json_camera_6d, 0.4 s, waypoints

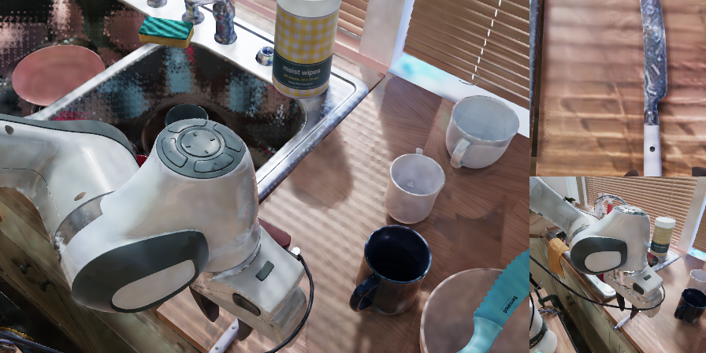R -46 186 704, 1 62 78, 82 44 -36, 40. Camera 716, 0 -63 -78
{"arm": {"position": [-0.046, 0.186, 0.704], "rotation": [0.569, -0.645, 0.510, 0.822, 0.441, -0.360], "gripper": 0.040}}

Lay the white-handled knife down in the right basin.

{"arm": {"position": [-0.037, 0.194, 0.737], "rotation": [0.576, -0.636, 0.513, 0.817, 0.448, -0.362], "gripper": 0.040}}
